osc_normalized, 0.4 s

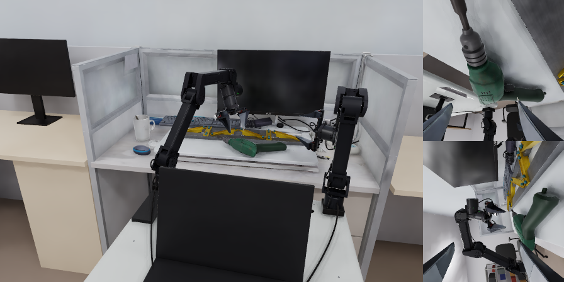R 308 -189 144, 50 86 -2, -14 6 -99, 88. L 345 81 101, -30 -32 -90, 80 -60 -5, 87. Camera -964 -97 593, 90 20 -39, 22 -98 1

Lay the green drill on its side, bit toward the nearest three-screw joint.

done
